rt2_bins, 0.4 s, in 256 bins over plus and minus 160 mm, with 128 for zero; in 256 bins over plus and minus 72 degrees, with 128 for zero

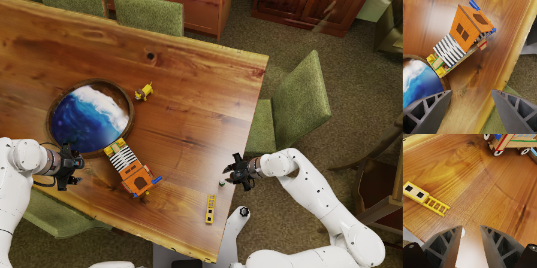R 364 -140 169, 9 59 -80, 92 27 30, 21. L 352 369 356, 16 -16 -97, -99 2 -17, 49. Camera 55 -39 1285, 41 -1 -91, -4 -100 -1

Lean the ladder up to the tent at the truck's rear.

0 122 72 128 127 127 119 190 156 63 126 156 146 71 99
